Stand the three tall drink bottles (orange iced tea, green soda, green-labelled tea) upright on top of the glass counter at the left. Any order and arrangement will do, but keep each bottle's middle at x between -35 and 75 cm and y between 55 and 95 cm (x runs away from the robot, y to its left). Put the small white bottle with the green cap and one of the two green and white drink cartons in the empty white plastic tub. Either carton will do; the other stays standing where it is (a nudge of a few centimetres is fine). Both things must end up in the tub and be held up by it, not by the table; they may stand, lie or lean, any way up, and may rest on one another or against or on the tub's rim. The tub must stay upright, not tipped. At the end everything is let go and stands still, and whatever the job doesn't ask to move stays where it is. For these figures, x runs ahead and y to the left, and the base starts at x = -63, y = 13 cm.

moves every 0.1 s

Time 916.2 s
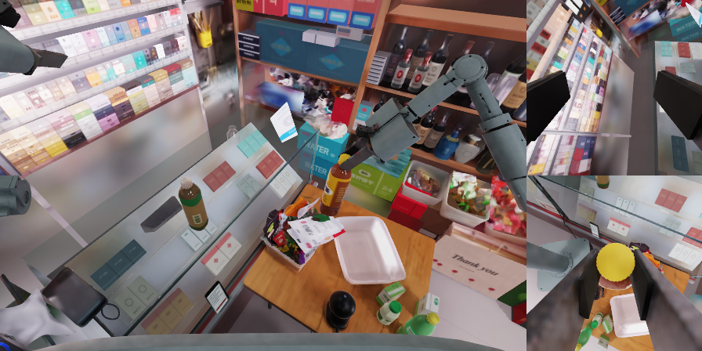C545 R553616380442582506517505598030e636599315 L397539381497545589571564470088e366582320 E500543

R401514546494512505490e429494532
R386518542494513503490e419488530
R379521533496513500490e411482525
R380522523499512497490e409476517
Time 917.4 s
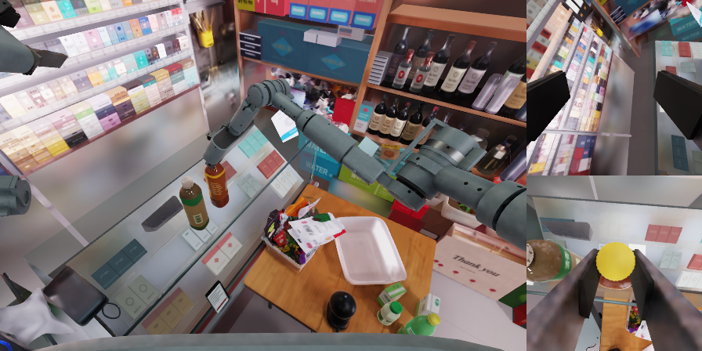C545 R463633399453584526550501587030e568582325 L397539380497545589571564470088e366582320 E500543

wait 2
R500501500
R500502500
R500503500
R501503500
R500502500
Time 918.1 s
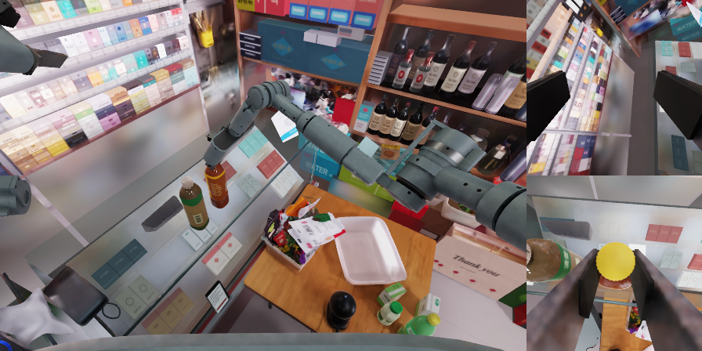C545 R463633399453584526550501587030e568582325 L397539380497545589571564470088e366582320 E500543

R500502500
R500503500
R500503500
R500502500
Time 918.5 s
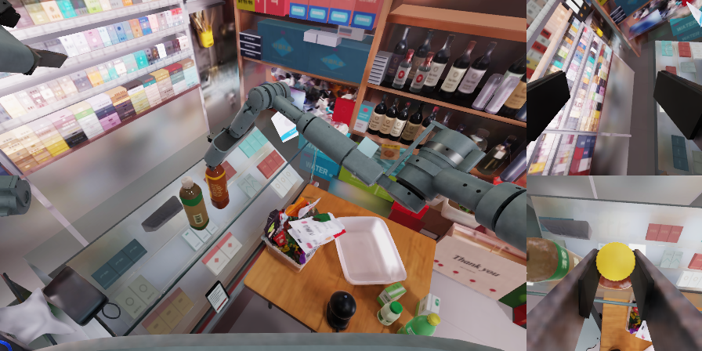C545 R463635399453584526550501586030e568582325 L397539380497545589571564470088e366582320 E500543

R500502500
R500503500e502496502
R500503500e503495502
R501502501
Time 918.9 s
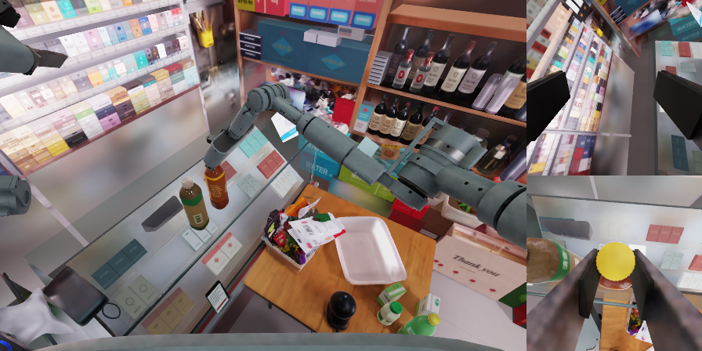C545 R463635399453584526550500587030e568582325 L397539380497545589571564470088e366582320 E500543

R500500500
R500500500
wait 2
R500501500500500500537
R500500500500500500537
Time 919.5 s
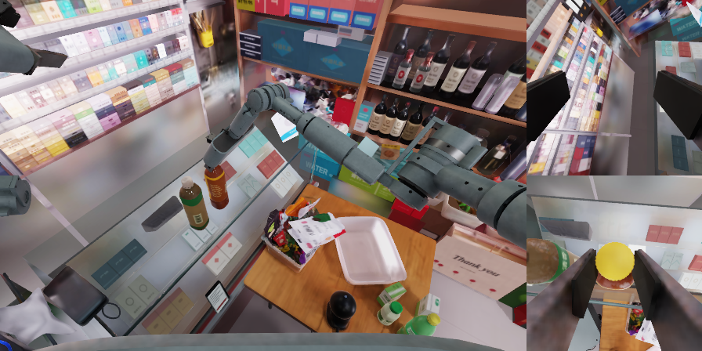C545 R463635399453584527550500587047e568581325 L397539380497545589571564470088e366582320 E500543

R500500500500500500530
R501501500500500500509
hold
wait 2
R508484496
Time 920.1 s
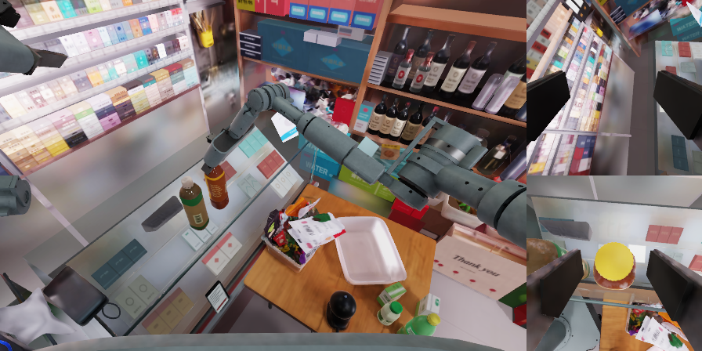C545 R463634399453584527550501587067e570581326 L397539380497545589571564470088e366582320 E500543

R515467492
R518457492
R520455491
R512473496
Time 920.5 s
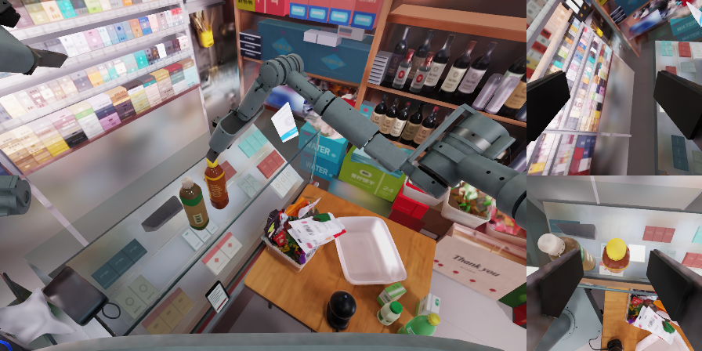C545 R470617395452584527550501587067e577578329 L397539380497545589571564470088e366582320 E500543

R504493501
hold
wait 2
R501502499e501502500
R502506496497498502500e503509499
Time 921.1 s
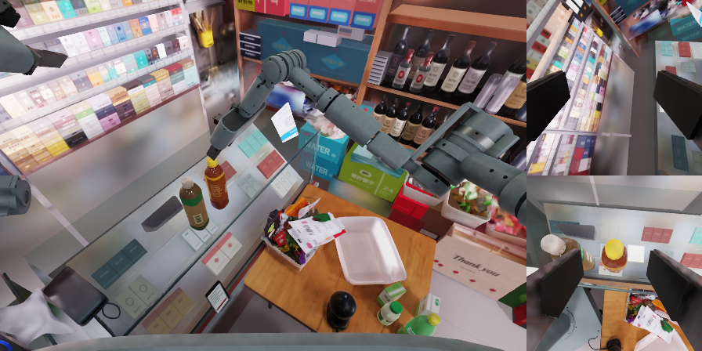C545 R470617395452583526549501587067e579579329 L397539380497545589571564470088e366582320 E500543

R504512493495497504500e505519497
R508517491493496507500e509529494
R512522489491495509500e512538491
R518527489490495511500e514544487
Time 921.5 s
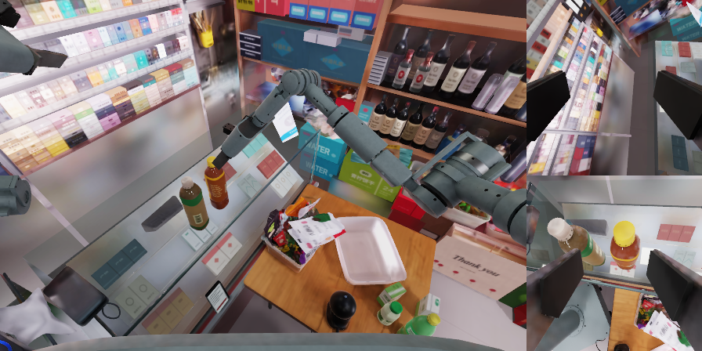C545 R474624391441580514542516589067e583591326 L397539380497545589571564470088e366582320 E500543

R525531489490495513500e517551482
R535535492491496514500e519555476
R545540493492497515500e521558470
R556546493493499515500e524559463
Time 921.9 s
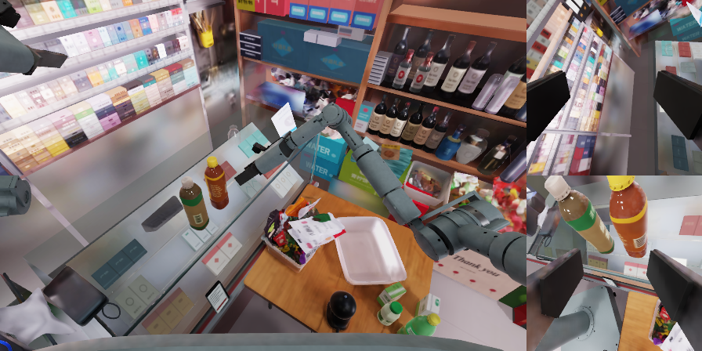C545 R490639387425566501531534589067e591614315 L397539380497545589571564470088e366582320 E500543

R567552492495502515500e526559456
R578557489498504514500e528557448
R590563484500506512500e530553442
R599567476502508509500e531547437
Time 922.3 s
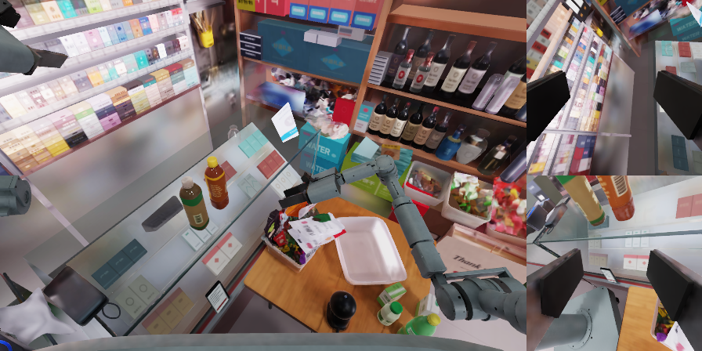C545 R525662382414551505528539588067e603636293 L398539381497545589571564470088e366582320 E500543

R607568466504508505500e532541432
R611566456505508501500e532533430
R613560448506509498500e532526429
R611553440507508495500e531519428
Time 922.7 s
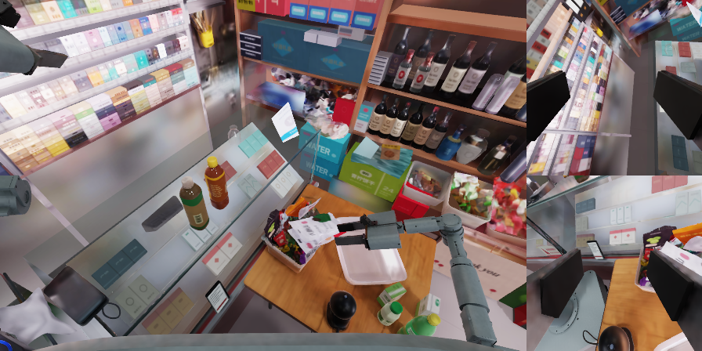C545 R571688363415549519537531588067e616649265 L398539381497545589571564470088e366582320 E500543

R607544434507505492500e531511431
R601534431507503489500e530504435
R593524432507502488500e527499438
R582515435506501488500e524495444
